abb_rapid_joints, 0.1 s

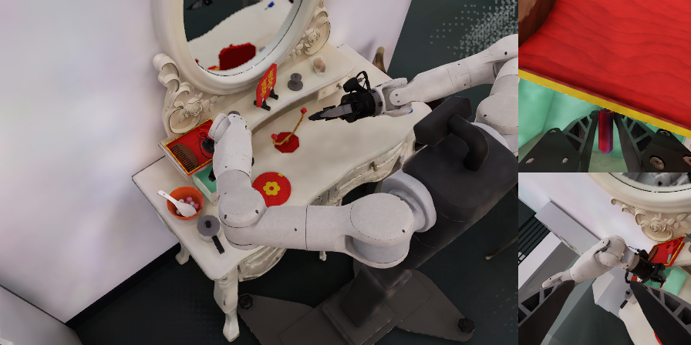R joints -13 -21 -17 -121 121 -7 30, 358 6 410, 32 94 9, 59 -12 -80, 74. L joints 12 -47 6 -75 -150 32 63, 510 245 162, 17 5 -98, 31 -95 1, 18. Camera -124 614 1357, 41 -33 -85, -63 -77 0
T_ROB_R: MoveAbsJ [-13.2,-21.0,-17.4,-120.9,120.7,-6.5,30.1], vmax, fine, tool0;
T_ROB_R: g_MoveTo 74.4;
T_ROB_L: MoveAbsJ [12.4,-47.4,5.8,-74.8,-149.6,32.3,63.3], vmax, fine, tool0;
T_ROB_L: g_MoveTo 18.2;

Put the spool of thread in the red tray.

T_ROB_R: g_MoveTo 74.8;
T_ROB_L: MoveAbsJ [12.1,-47.3,5.8,-74.8,-149.7,32.3,63.4], vmax, fine, tool0;
T_ROB_L: g_MoveTo 0.0;
